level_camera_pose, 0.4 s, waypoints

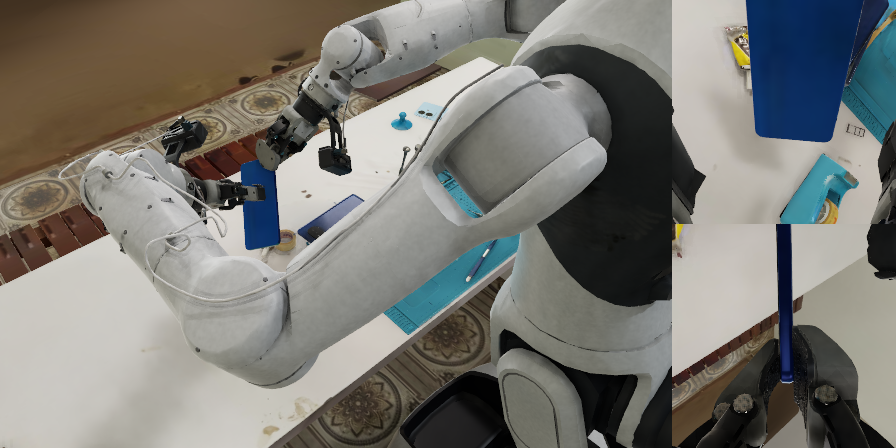R -124 621 803, -62 71 -33, -50 -68 -54, 7. L -172 629 709, 40 66 63, 90 -42 -13, 106. Camera 812, 0 69 72, 100 0 0
R469655451438571467450432446007 L457657427540566563590458487106

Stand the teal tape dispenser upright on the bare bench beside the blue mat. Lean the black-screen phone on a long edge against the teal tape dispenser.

R474657443440573466438431462000 L452656414535564568588452499115
